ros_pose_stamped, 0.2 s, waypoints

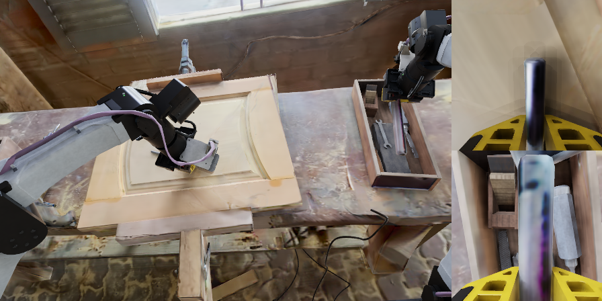R 489 -525 120, 38 -10 -92, -27 -96 -1, 22. L 352 15 114, 17 -23 -96, -88 40 -25, 12. Camera -47 -112 666, 61 6 -79, -4 -99 -11
right_pose: {position: {x: 0.4892, y: -0.5245, z: 0.1196}, orientation: {x: 0.971, y: -0.136, z: 0.197, w: 0.022}}
right_gripper: {position: 0.0216}
left_pose: {position: {x: 0.3523, y: 0.0146, z: 0.1141}, orientation: {x: -0.529, y: 0.836, z: -0.144, w: 0.011}}
left_gripper: {position: 0.0124}

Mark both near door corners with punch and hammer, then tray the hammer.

right_pose: {position: {x: 0.4910, y: -0.5293, z: 0.0986}, orientation: {x: 0.976, y: -0.140, z: 0.167, w: 0.019}}
right_gripper: {position: 0.0000}
left_pose: {position: {x: 0.3523, y: 0.0146, z: 0.1141}, orientation: {x: -0.529, y: 0.837, z: -0.144, w: 0.011}}
left_gripper: {position: 0.0000}
